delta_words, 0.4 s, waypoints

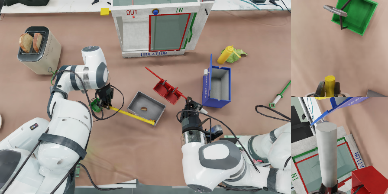R 174 711 233, 7 42 91, -40 84 -36, 6. L -209 896 264, 4 91 -41, 31 38 87, 13. Camera 1037, -1 94 33, 100 1 0

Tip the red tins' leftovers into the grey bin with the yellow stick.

R right 15 up 53 away 17 cw 13 tipleft 1 close 6 L right 58 down 13 away 46 tipaway 12 cw 6 tipright 7 close 13
